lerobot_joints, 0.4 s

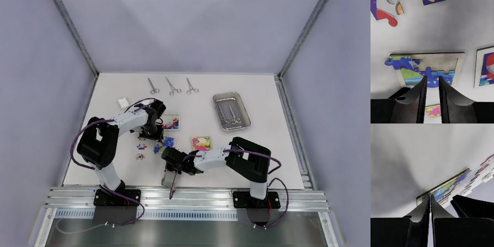R joints 70 108 53 0 10 -104, 204 86 14, 35 49 -80, 5 84 54, 0. L joints -28 101 65 -52 -4 -105, 275 139 35, 6 4 -100, 98 -21 5, 15. Camera -176 0 942, 52 1 -86, 2 -100 0
{"right_j1.pos": 70.0, "right_j2.pos": 107.7, "right_j3.pos": 53.4, "right_j4.pos": 0.3, "right_j5.pos": 9.6, "right_j6.pos": -103.5, "right_grip.pos": 0, "left_j1.pos": -27.7, "left_j2.pos": 100.6, "left_j3.pos": 64.6, "left_j4.pos": -51.7, "left_j5.pos": -3.8, "left_j6.pos": -105.1, "left_grip.pos": 18}

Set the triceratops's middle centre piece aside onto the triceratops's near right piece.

{"right_j1.pos": 69.7, "right_j2.pos": 107.9, "right_j3.pos": 54.0, "right_j4.pos": -1.2, "right_j5.pos": 8.7, "right_j6.pos": -103.5, "right_grip.pos": 0, "left_j1.pos": -27.7, "left_j2.pos": 103.4, "left_j3.pos": 64.3, "left_j4.pos": -51.2, "left_j5.pos": -3.8, "left_j6.pos": -105.2, "left_grip.pos": 17}
